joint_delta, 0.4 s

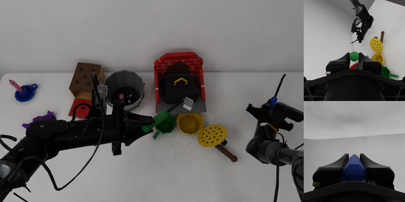R joints -1 123 -48 36 -53 -12, 471 -415 72, 80 -49 -36, 52 86 -1, 19. L joints -14 93 -59 -92 56 -3, 325 10 277, 24 -93 -29, -53 13 -84, 19. Camera 143 -3 776, 44 0 -90, 0 -100 0

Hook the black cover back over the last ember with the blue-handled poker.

R587395570566528446481 L500500500500500500481
